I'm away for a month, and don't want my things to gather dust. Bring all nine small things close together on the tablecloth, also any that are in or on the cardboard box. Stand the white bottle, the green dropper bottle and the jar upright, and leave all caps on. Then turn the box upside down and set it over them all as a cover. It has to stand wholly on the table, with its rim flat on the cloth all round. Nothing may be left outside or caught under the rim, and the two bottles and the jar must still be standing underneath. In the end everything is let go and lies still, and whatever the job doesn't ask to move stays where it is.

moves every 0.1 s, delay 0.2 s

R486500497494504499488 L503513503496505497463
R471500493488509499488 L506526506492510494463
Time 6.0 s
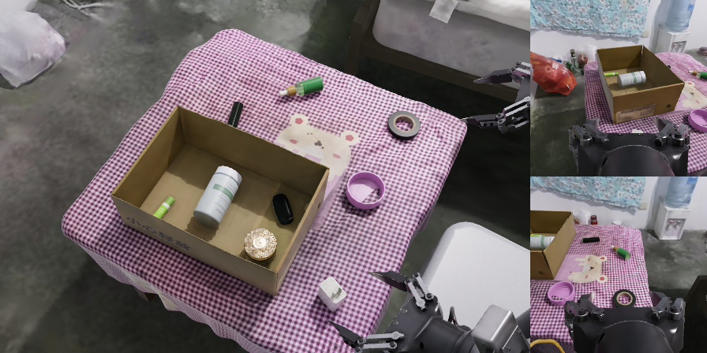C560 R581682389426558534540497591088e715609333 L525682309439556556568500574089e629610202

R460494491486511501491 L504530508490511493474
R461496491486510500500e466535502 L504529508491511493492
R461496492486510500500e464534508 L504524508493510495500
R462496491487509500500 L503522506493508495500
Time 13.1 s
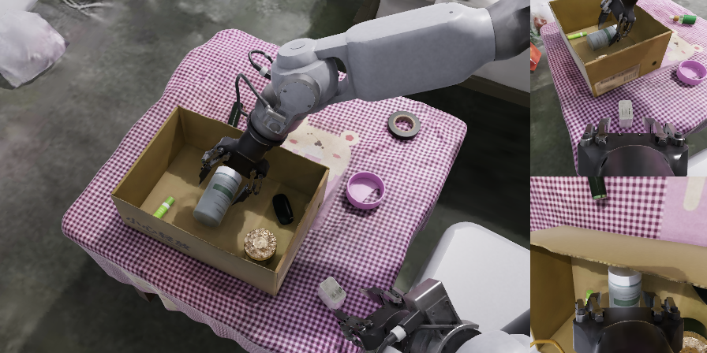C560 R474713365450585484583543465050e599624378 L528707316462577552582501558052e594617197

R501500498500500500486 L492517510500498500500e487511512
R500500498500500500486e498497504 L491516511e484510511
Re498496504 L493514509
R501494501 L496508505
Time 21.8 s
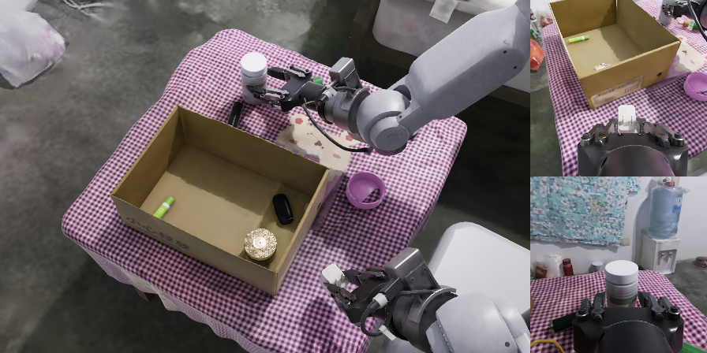C560 R490705424426534558561499579050e613621397 L524706323461577551580501560026e565614200

R502502499
R502502499500500499514
R501502500500500499513
R500501500500500500510
R498497501
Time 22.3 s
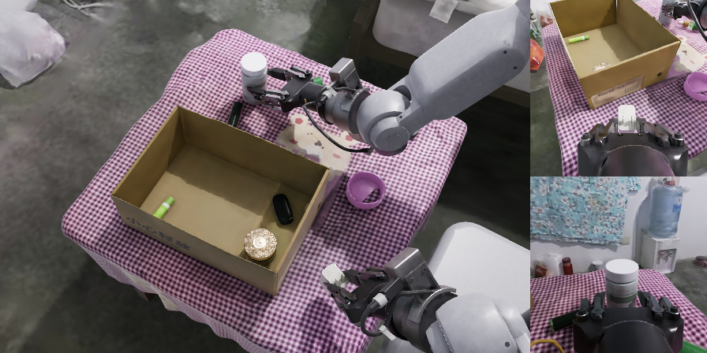C560 R491707423426535557561499579060e613621397 L524706323461577551580501560026e565614200

R498496501
R497496500
R497496500
R497496501
R497496501
R507487494
R517478488499500500500
R519473483
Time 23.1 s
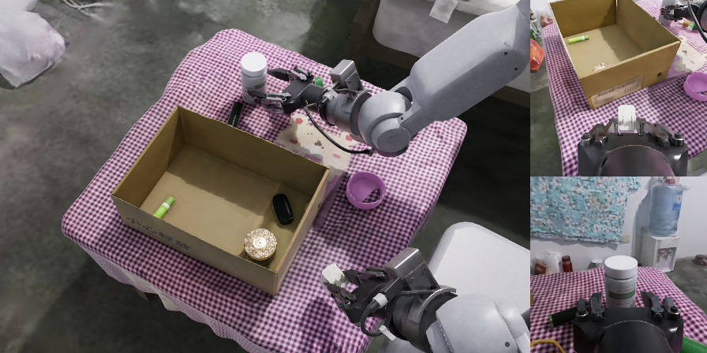C560 R493706423427535558562498579061e615620399 L524706323461577551580501560026e565614200

R520476481496498497500
R525483481493497493500e530487526
R527483484493497492500e531486524
R528488485493498492500 L505495512500503500490e492501505
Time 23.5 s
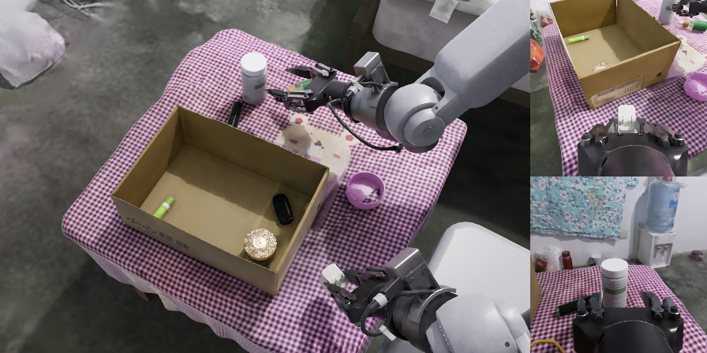C560 R506699417430546554560497580061e626615410 L524706323461577551580501560026e564614200

R529494486492498492500 L511489524500506500490e488505510
R529494490493499492500 L513485531500508500490
R515493495496499496500 L508490519501505499490
R514494493496499497500e516495506 L508496521501504500490
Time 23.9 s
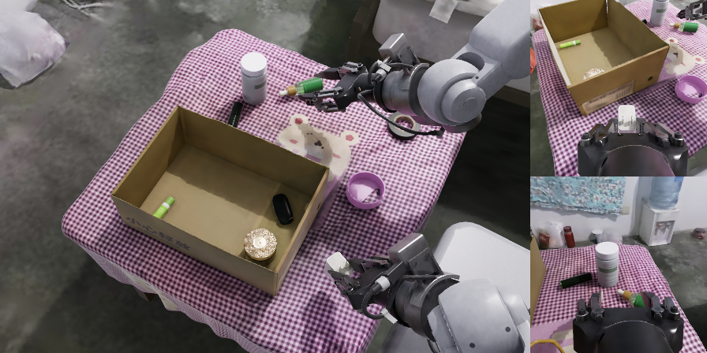C560 R519699413436559548559497581061e635611416 L527703331464577552584502555026e562615203

R525498494495499493500e522493508 L512502527500506500490
R533501493493499491500 L516502535500507500490e488515524
R516497495496499496500 L508502520499504500490e486506516
R516496495496499496500 L509502521500505500490
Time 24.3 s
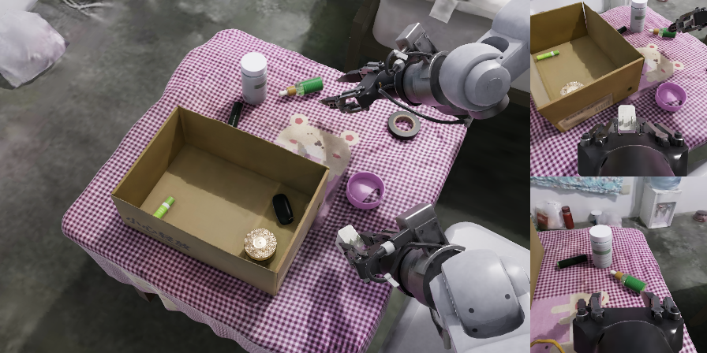C560 R530701409442569542557498582061e642607419 L532702341469577556588501548026e559620209

R526499493494499493500 L511504527500507500490
R531499495494499492500 L515503534500507500490
R515497495496499496500 L508502521499504501490
R515496495496499496500e514495502 L507502522499504500490e482503520
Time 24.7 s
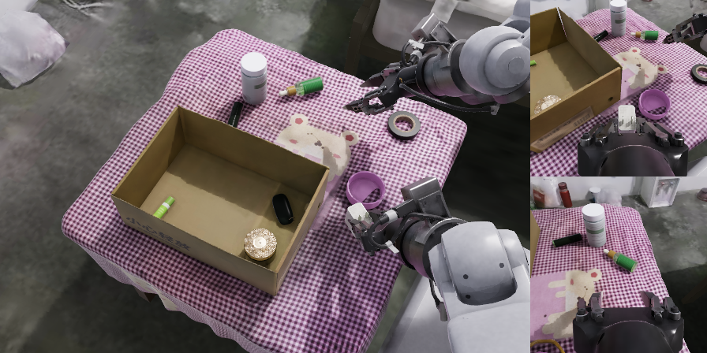C560 R541702407449578536556498583061e649603422 L537703352473577558591501541026e555623217

R524498494495499493500e518492503 L506504528499506500490e477502526
R531500494494499492500 L507501537501508501490
R516498496496499496500 L505503521500505501490
R512497498497499497500 L500503521499504501490
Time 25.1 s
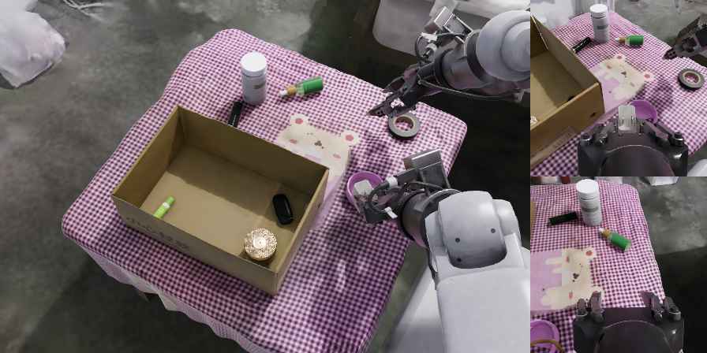C560 R551703404457586529554499584061e655600423 L541703363478577560594500533026e549626226

R517499496496499495500 L498504529499506500490e477498530
R521499498496499494500 L496501538500507500490e471495536
R509496499498500498500 L494502522500505501490
R505496500499500499500 L493503521500505501490
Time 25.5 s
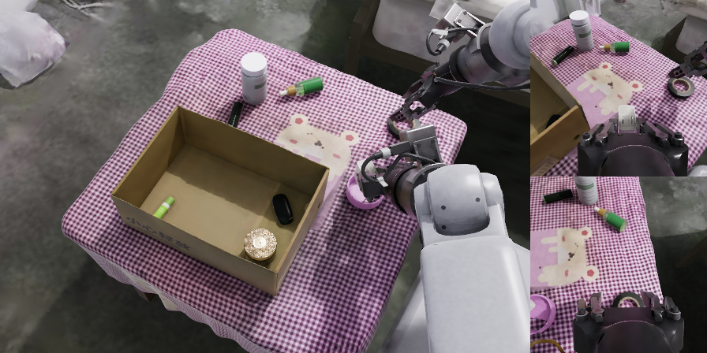C560 R560705402464591522553500585061e658597425 L541704374483577562597500526026e544627236

R509498498498499497500 L491505527499506501490
R513498499497499496500 L485501536500506501490e475489537
R505497500e507499499 L489502522500504501490e476486526
R502496501500500500500e506500499 L487503520499505502490
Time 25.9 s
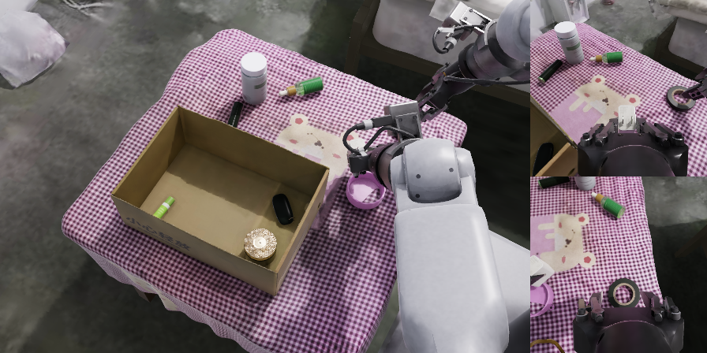C560 R565705400468593519552500585061e661595425 L539705385489577563598500518026e537625247

R506498499499500499500 L490505527499506500490
R509498500498500498500 L485502535500506501490
R504498501 L488502520499504501490e485486525
R499497501 L489504519499504501490e485484526
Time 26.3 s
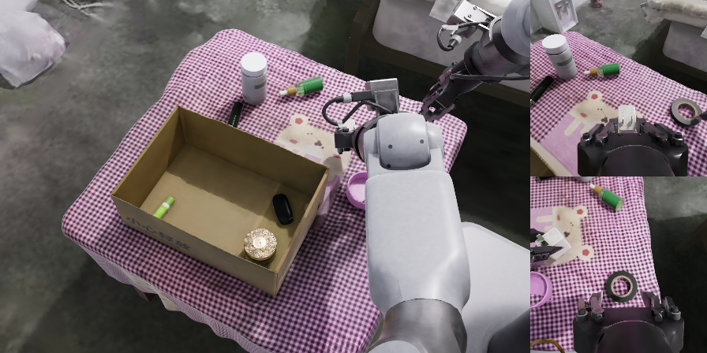C560 R568705400471594517552501585061e663594425 L536705396493577564600500510026e531620259

R497497501 L488507524499506501490
R497497501 L488505523500504501490
R497498502 L488508517500503501490
R497498502 L493511513499503500490e496492521
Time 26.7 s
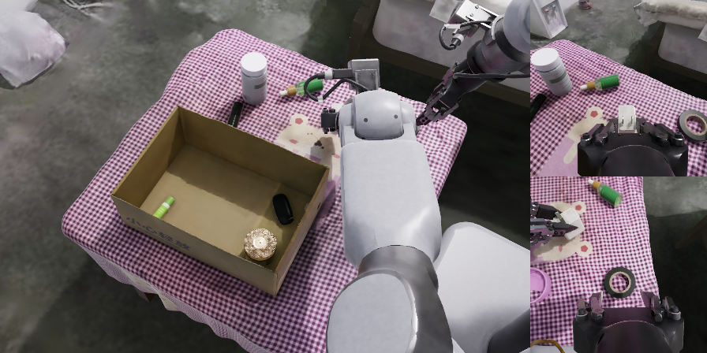C560 R569705400471594516552501585061e663593425 L532706405497577564600501504026e527616269

R497498502 L492510512499502501490e496491520
R497498502 L493509509
R497498502 L496510505
R497498502 L498510503
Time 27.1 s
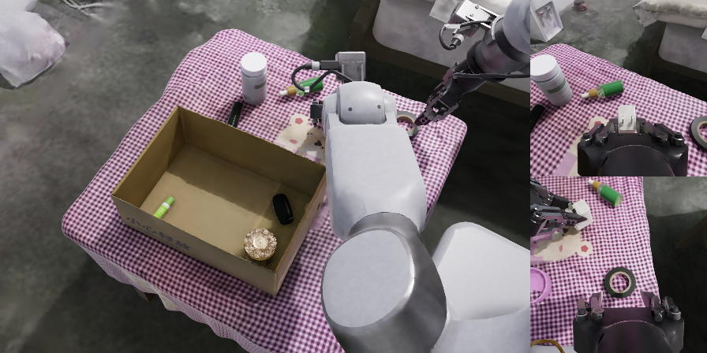C560 R569705400471594516552501585061e663593425 L530710410499577564600501500026e526614276

R498498501 L499508502
L500509501
L501510500
L501510500e501499506
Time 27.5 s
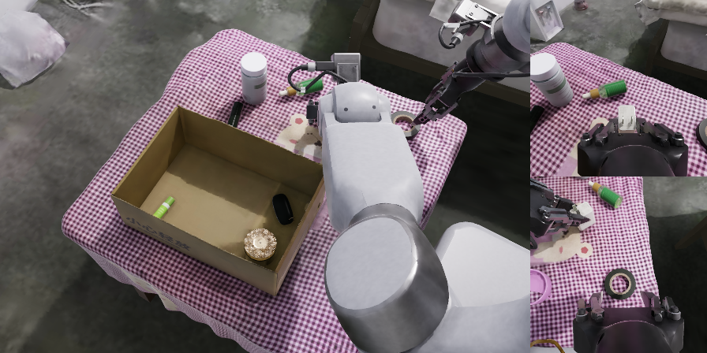C560 R568705400471594517552501585061e663593426 L529712411499577564600501500026e527614279

L501507500e499497505
L500503500
hold
hold
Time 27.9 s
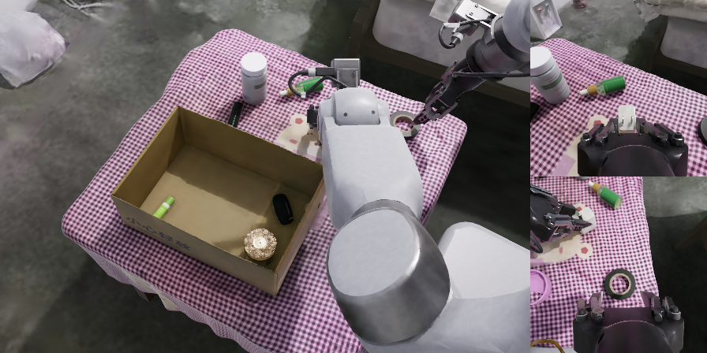C560 R568704400470594517552501585061e663593426 L529715411499577564600501500026e527614280

hold
R496510502500500500526 L500500501500500500514
R493521504500500500526 L500500500500500500513
R495525505500500499518 L500500500500500500511
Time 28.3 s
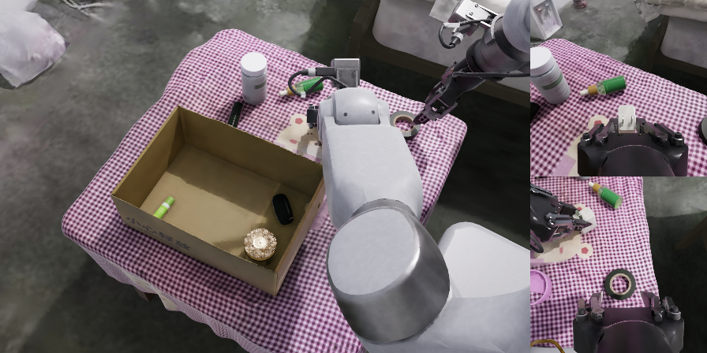C560 R567705400470594517552501585069e662594425 L530715411499577564600501500028e527614281

R498523505
R498518503 L500486494
R499514502 L500472489500499499500
R499512502 L499464489501498499500
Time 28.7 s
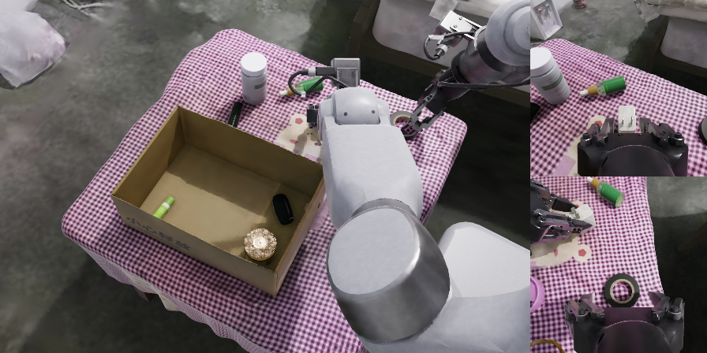C560 R564714402470594517552501586087e659598424 L529712409499577563600501501039e526613278

R499512502 L501464493501491496500
R500513501 L503467494501485493500
R501508500 L506468496502484492500e499501486
R502504499 L505469495501484492500e498499490
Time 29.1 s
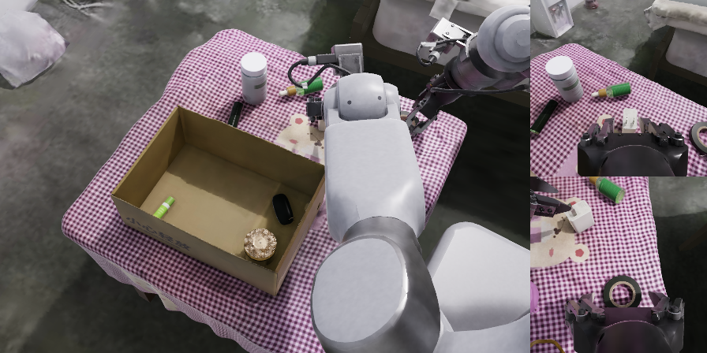C560 R563717403470594517552501586087e657600423 L528700406494577563599497514039e523611271

R502502499 L502467498501484493500
R502502499 L502466500501483493500
R502502499 L498471496501483492500e500500497
R502502499 L494472495502484492500e496495497
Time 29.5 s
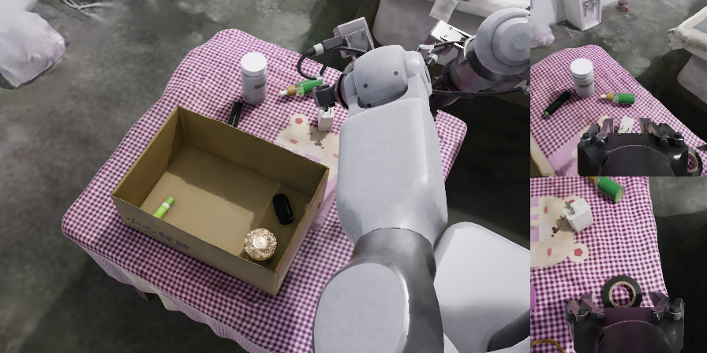C560 R563718403470594517552501586087e657600423 L527688404485578561591486539039e524612268

R502502499 L480480489501483494500
R501502499 L477488487501483493500
L476499484501483493500
L476504483501482493500
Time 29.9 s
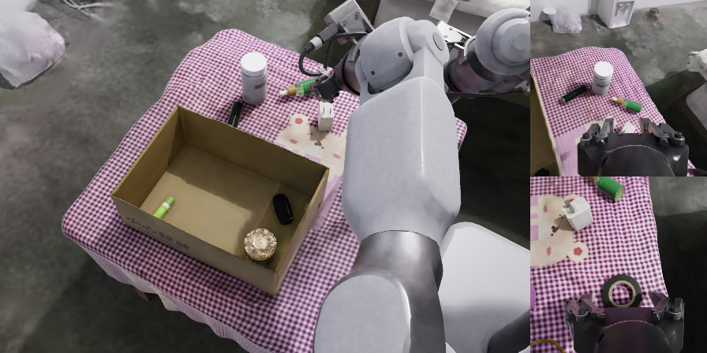C560 R563718403471594517552501585087e657600423 L520680401479579557576476560039e524613265

L477508482500482492500
L475508482500482492500
L473509482501482493500
L474510482501482493500
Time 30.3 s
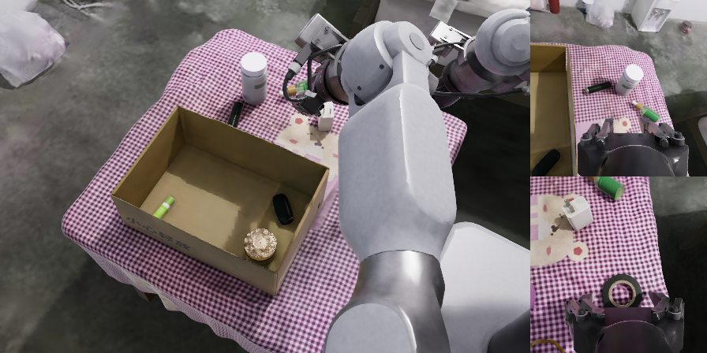C560 R563718403471594517552501585087e657600423 L510682394474581552555469577039e527616262

L474510481500482492500
L474509482500482492500
L473509483500482493500
L475510483500482493500
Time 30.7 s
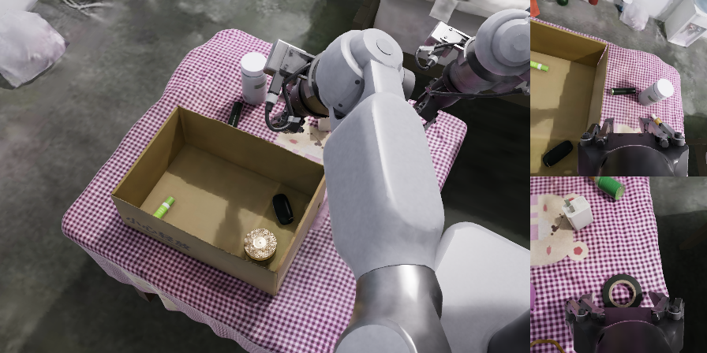C560 R563719403471594517552501586087e657600423 L497686386469584544526463589039e529619261

L475509482500482493500
L475509482501482492500
L475509483501482492500
L475510482500482493500
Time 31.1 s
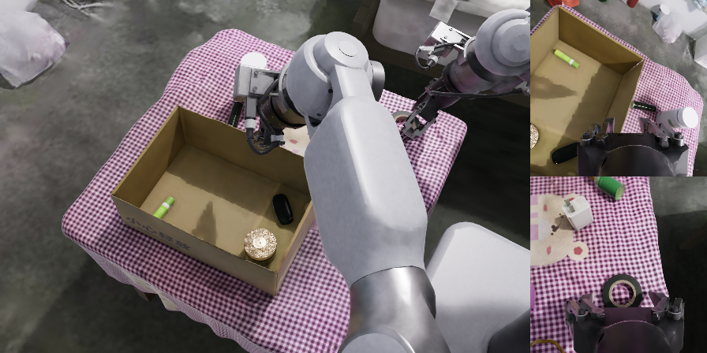C560 R563719403471594517552501586087e657600423 L488689379468587537502461592039e530620261

L475510483500482493500e506506507
L475510482500482492500
L476510482501481492500
L474509482501481493500
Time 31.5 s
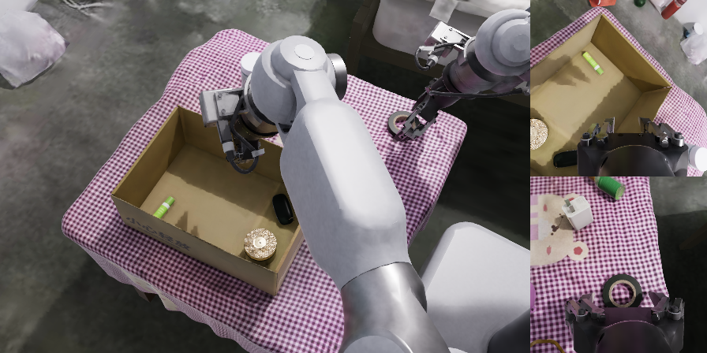C560 R563719403471594517552501586087e657600423 L476693371469591528470462588039e532622264

L475509483500482492500
L473508483500482492500
L473507483501482493500
L476507483500483494500
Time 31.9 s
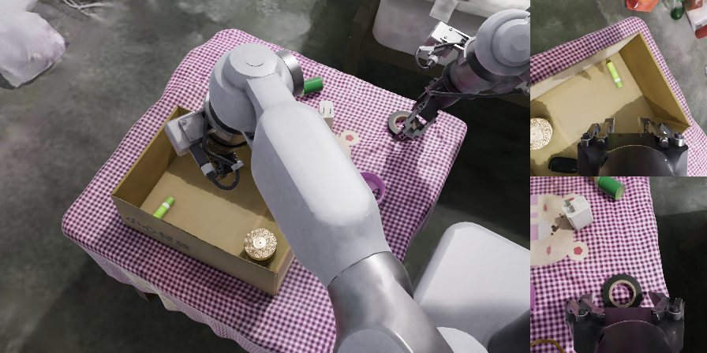C560 R563719403471594517552501586087e657600423 L467696365472594522447466578039e532621267

L484505489500489496500e492492505
L487503493501492496500e491491504
L485504490500492497500
L486504490499492497500
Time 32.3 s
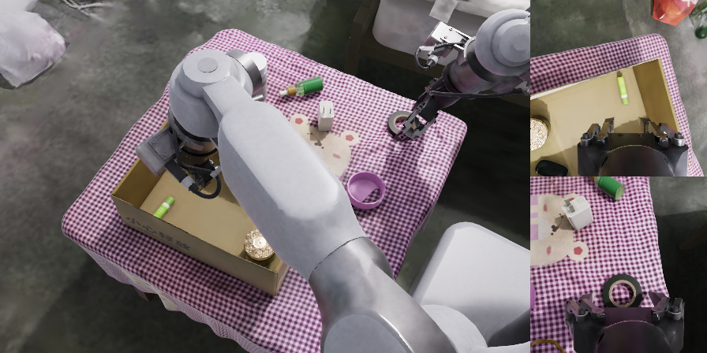C560 R563719403471594517552501586087e657600423 L461699360476595518432470567039e530619271

L490502494500493497500
L494500497501496499500
L495501496500496499500
L495502495500496498500e494493500
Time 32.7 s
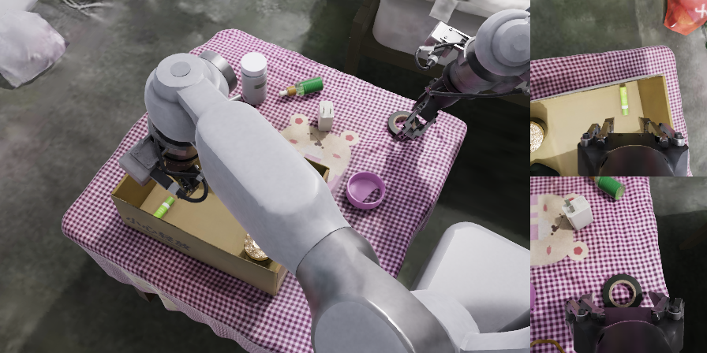C560 R563719403471594517552501586087e657600423 L456700357478596516425473560039e528617273

L493502496500496498500e492491500
L490502493499496499500
L492502494500496499500
L496501497
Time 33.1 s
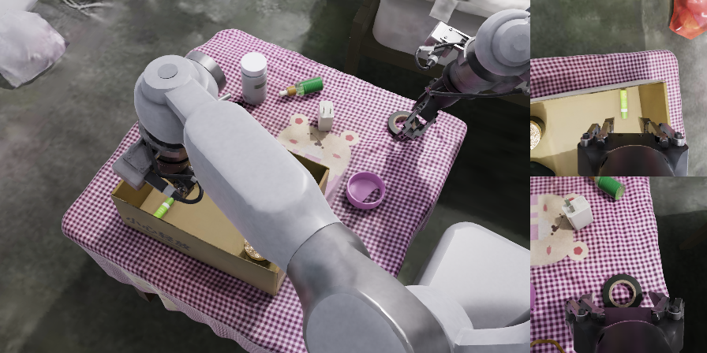C560 R563719403471594517552501586087e657600423 L454701355479597514421475556039e526615273

hold
hold
hold
R500500500500500500462 L497514501500499500492
R500500500500500500462 L494528502500499500492
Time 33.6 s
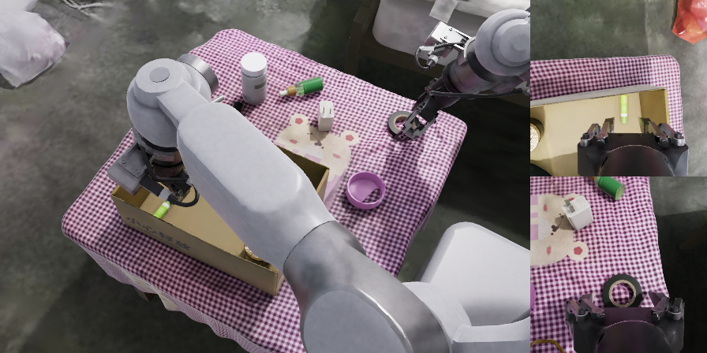C560 R563719403471594517552501586082e657600423 L453702355479597514420475554038e527615276

R500500500500500500473 L496532501499500499494
R500500500500500500487 L495529500
R500500500500500500487 L495523501
R500500500500500500487 L497521500
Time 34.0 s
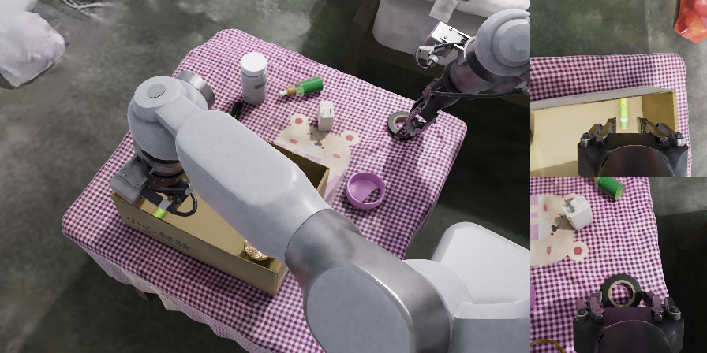C560 R563719403471594517552501586063e657600423 L451712356479597514420475554031e528614281

R499494501 L497517500
R497488501 L498514501
R496489502 L499508500
R495489502 L500503499
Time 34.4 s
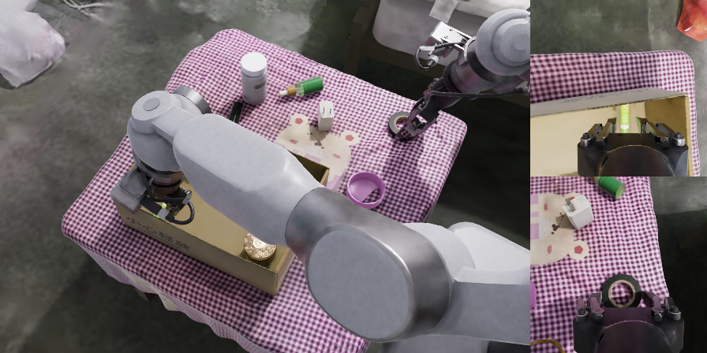C560 R564717402471594516552501586063e657600423 L449719357479597514420475554031e528612287

R498489502
R496488503
R496490502
R497490502
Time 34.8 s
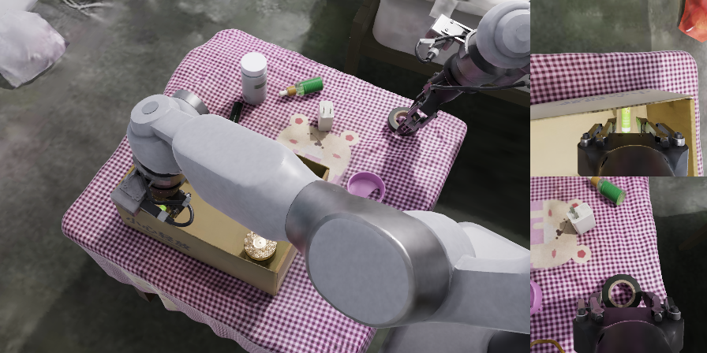C560 R563714402471594516552501586063e657599424 L449720356479597513419475554031e528612289

R497490502 Le496497496
R497490503 Le496497496
R497493502 L497499495
R498496503 L499500497
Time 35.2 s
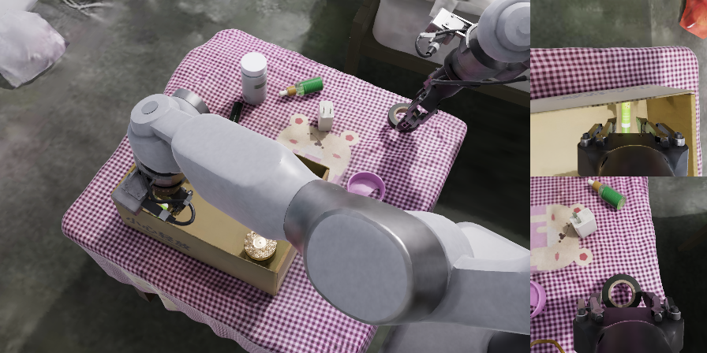C560 R562711402471594516552501586063e658598424 L450720357480597515420475554031e528611289

R499498502
R499498502 L501501498
R498498502 L501501498
R498498502 L501502498
R499498502 L501503498
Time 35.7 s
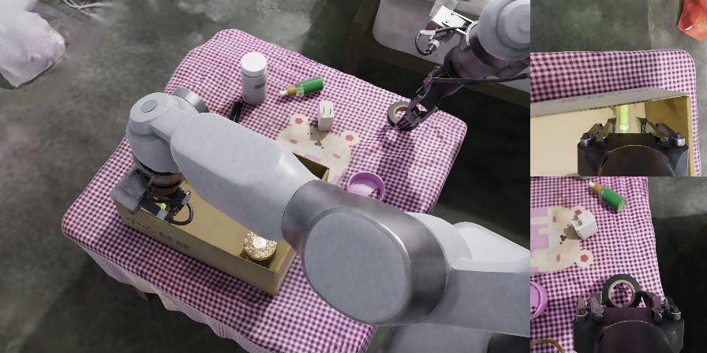C560 R562710402471594516552501586063e658597424 L449719357479597514420475554031e527611289

R499498502 L501503498
R498498502
R498498502
R499498502
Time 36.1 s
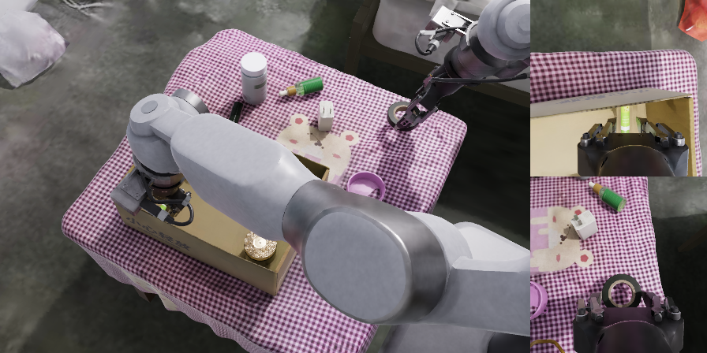C560 R562710402471594516552501586063e658597425 L449720357480597514419475554031e527611289

R499498502
R498498502
R487488503501499500490 L500500499500500500469
R475479504501497500490 L500500499500500500469
R468474504500496502490 L500500499500500500481
R467481505500496501490 L500500499500500500486
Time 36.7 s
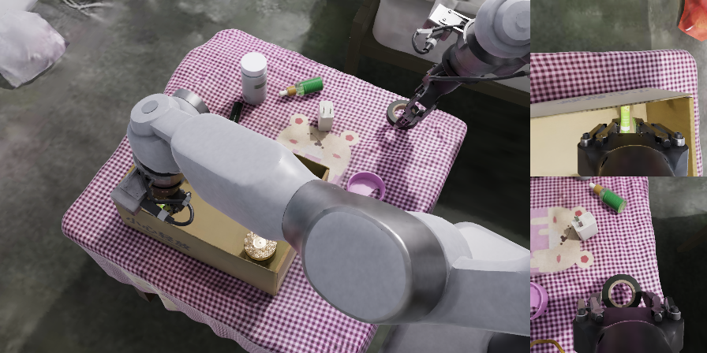C560 R556706403471594516549501587063e654597425 L449719357479597514420475554014e527611289

R465486506500496501490 L500500499500500500486
R462487506501497501490 L501501499500500500486
R478492507 L501501499
R476492505500498501490 L501502498
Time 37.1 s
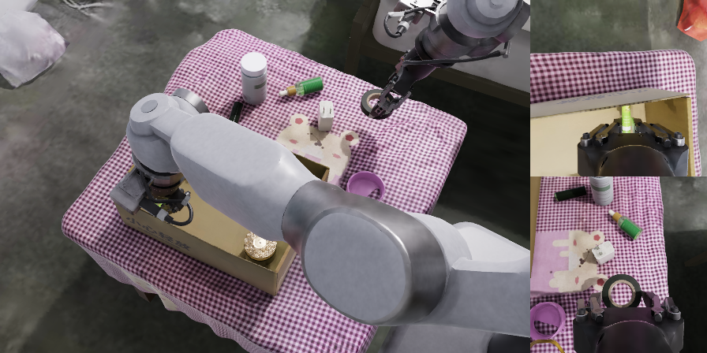C560 R545701404470594514545501589063e648597425 L449719357479597514420475554014e527611288

R471492506500497500490 L501501498
R461488506501497501490e468491502 L501501499
R477492505e477487504
R478493507501498500490 L501497499e496497495
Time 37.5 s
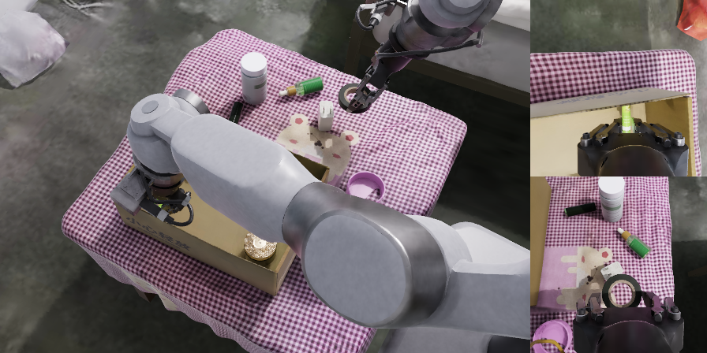C560 R533698404469594512541502591063e640597425 L449719357479597514420475554014e527611288

R472495506500496500490 L502493500e494497491
R461490506500496501490 L499489500
R478493507e478487501 L499492502
R478503506501499501490e475487499 L501488502
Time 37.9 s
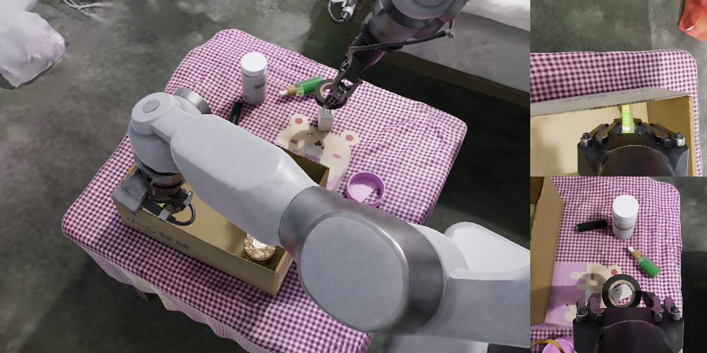C560 R523696405469594511536501593063e629594425 L450717357480597514420475554014e526610285

R475515507501496500490 L503482501
R473515506501496500490 L503482503
R484522509501498499490 L503491503
R492527506501498499490e481499493 L502499500
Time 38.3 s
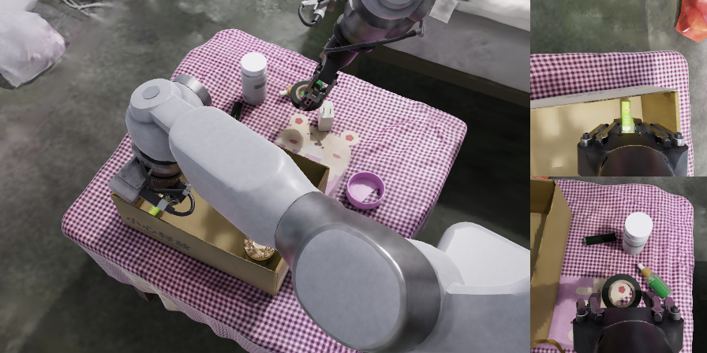C560 R513700406467594509532502595063e619592423 L451711358479597514420475554014e525610282

R500523504e485494496 L501502498
R499516506501498500490 L500501498
R498514504 L500501498
R501515503 L500501498
